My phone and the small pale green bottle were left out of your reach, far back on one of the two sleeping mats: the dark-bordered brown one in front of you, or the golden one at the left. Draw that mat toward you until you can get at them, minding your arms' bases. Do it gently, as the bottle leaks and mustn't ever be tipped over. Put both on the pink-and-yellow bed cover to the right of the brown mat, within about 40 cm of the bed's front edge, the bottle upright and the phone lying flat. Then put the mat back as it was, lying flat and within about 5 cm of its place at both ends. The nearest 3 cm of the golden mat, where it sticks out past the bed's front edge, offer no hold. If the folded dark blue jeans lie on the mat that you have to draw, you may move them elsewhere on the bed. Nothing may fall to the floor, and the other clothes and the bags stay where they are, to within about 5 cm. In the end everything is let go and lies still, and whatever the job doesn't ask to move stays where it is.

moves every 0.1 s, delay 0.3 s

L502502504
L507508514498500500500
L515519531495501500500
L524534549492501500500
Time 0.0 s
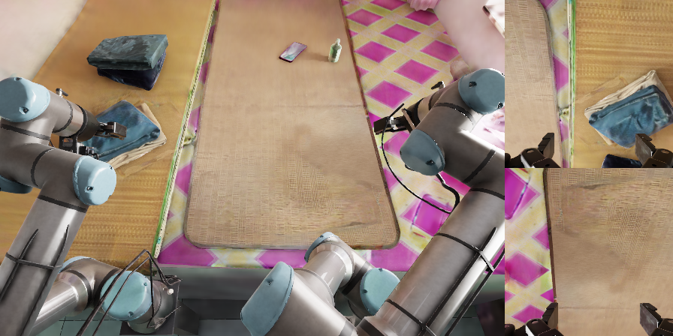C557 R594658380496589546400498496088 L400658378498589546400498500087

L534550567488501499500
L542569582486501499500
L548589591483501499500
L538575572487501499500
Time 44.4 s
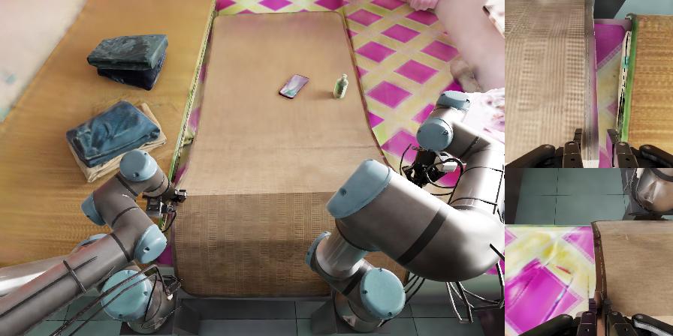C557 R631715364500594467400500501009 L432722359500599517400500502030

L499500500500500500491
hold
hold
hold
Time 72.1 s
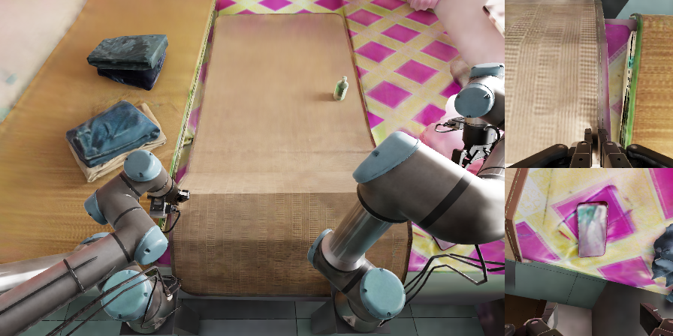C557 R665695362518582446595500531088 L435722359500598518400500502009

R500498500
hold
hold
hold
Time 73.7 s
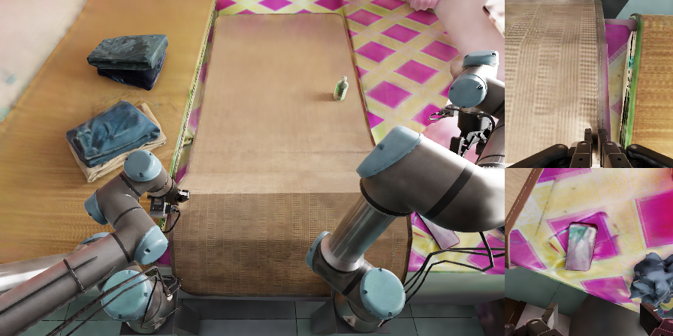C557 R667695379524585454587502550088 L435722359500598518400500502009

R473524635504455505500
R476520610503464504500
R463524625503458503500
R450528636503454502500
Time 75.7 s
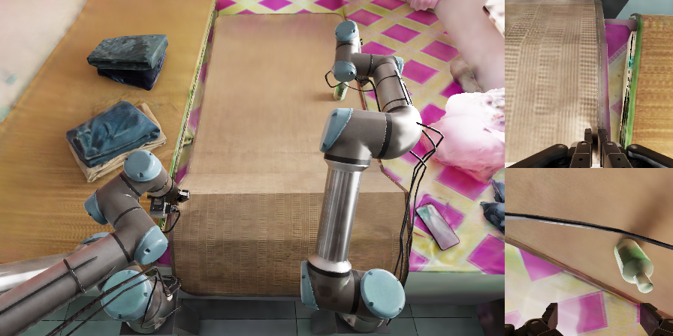C557 R609722505540588525448499585088 L435722359500598518400500502009

R487506508500496499500
R493504504
R496503502
R498502501
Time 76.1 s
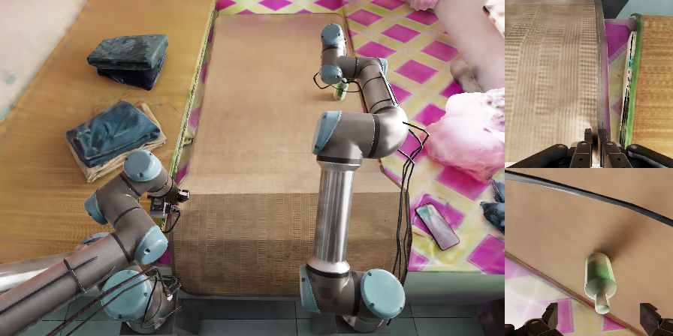C557 R598725513538587531437500577088 L435722359500598518400500502009

R499502500
hold
hold
hold
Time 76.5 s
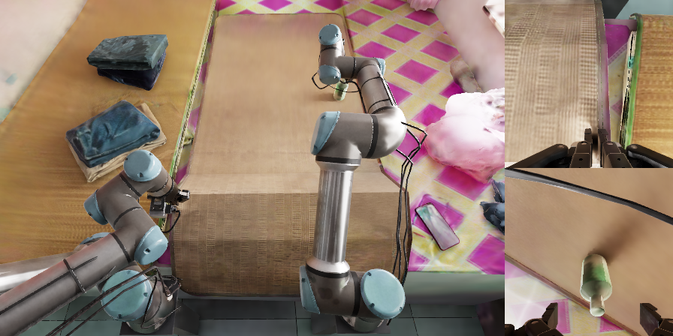C557 R597726513538587532436500577088 L435722359500598518400500502009

hold
R509522509
R525564523
R533585530
R530574526
R522554518
R513531510
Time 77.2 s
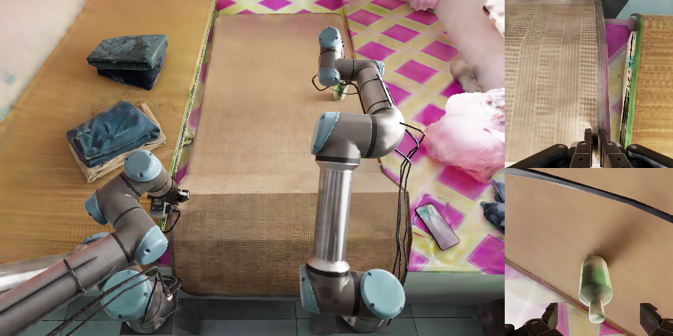C557 R599732515538587532436500577088 L435722359500598518400500502009

R507515505
R503506503
R502501502
R500499501
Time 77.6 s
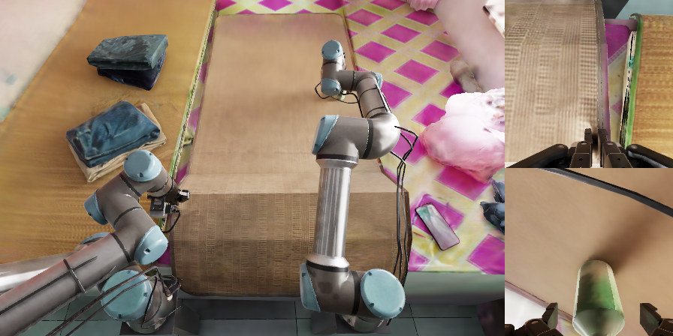C557 R605747520538587531436500577088 L435722359500598518400500502009

R500497500
R499497499
R499497499
R499497499
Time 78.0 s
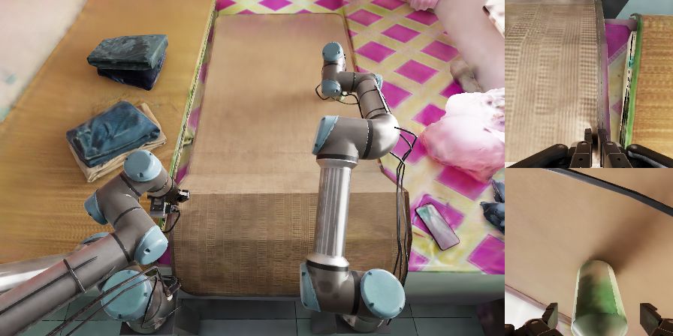C557 R606748521538587532436500577088 L435722359500598518400500502009

R499497499
R499498499
hold
hold
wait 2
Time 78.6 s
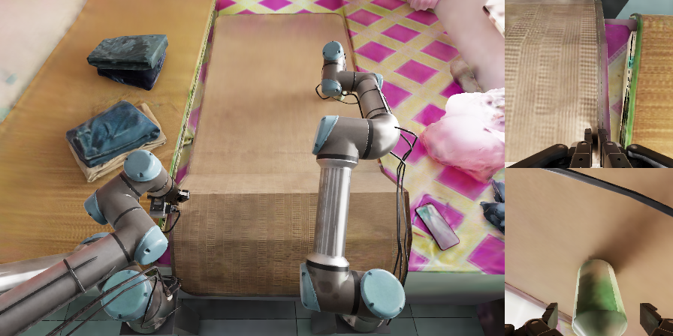C557 R606748521538587532436500577088 L435722359500598518400500502009

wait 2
R500501500500500500460
R500500500500500500460
R500500500500500500460
hold
R500501500500500500460
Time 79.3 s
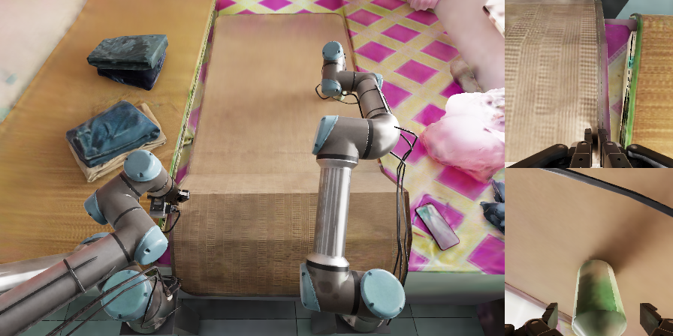C557 R605747521538587532436500577088 L435722359500598518400500502009

R500500500500500500460
R500501500500500500460
R500501500500500500460
R500501500500500500460
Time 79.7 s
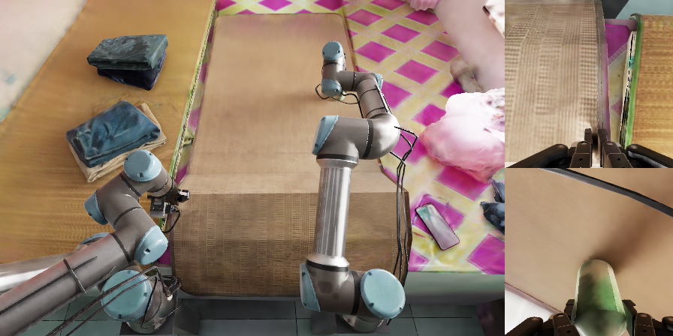C557 R605747521538587532436500577054 L435722359500598518400500502009

hold
R500494500
R500488500
R500476499
R500463497
R500447492
R499437486
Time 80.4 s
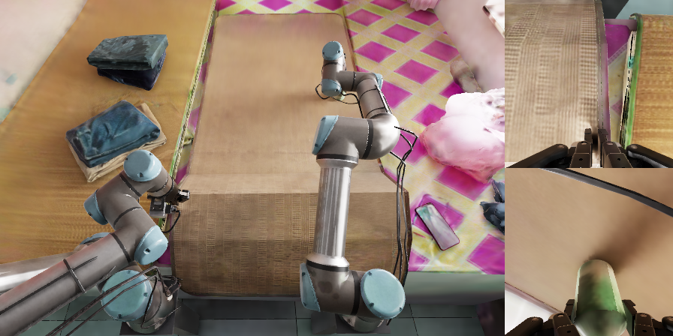C557 R605747521538587531436500577054 L435722359500598518400500502009

R498427480
R498422475
R498420473
R498419472
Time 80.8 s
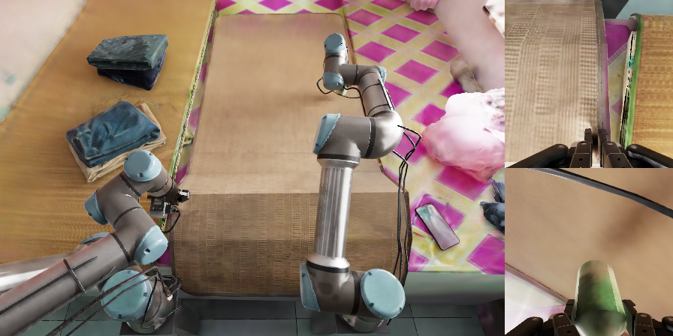C557 R605739520538587532436500577054 L435722359500598518400500502009

R498425474
R499431476
R499444480
R499456484
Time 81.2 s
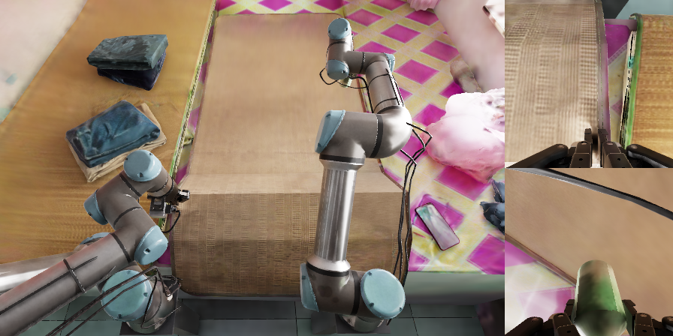C557 R604719513538587532436500577054 L435722359500598518400500502009

R500468489
R500478492
R501485495
R501490497
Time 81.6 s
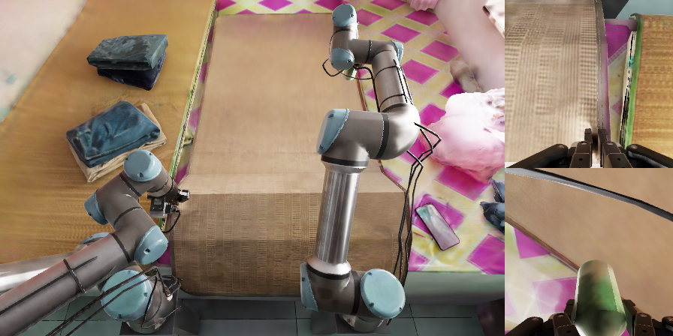C557 R604705508538587532436500577054 L435722359500598518400500502009

R501494498
R501496499
R501496499
R501497500
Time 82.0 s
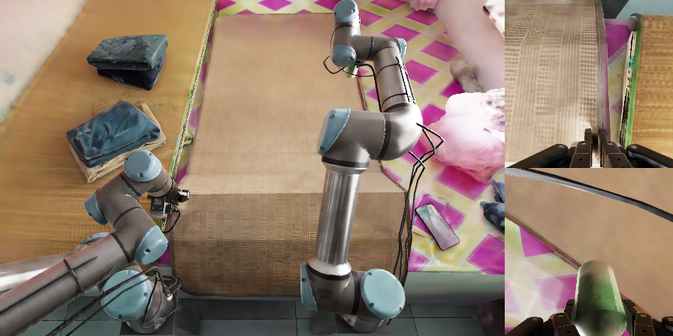C557 R604701507538587532436500577054 L435722359500598518400500502009

R500498500
hold
hold
hold
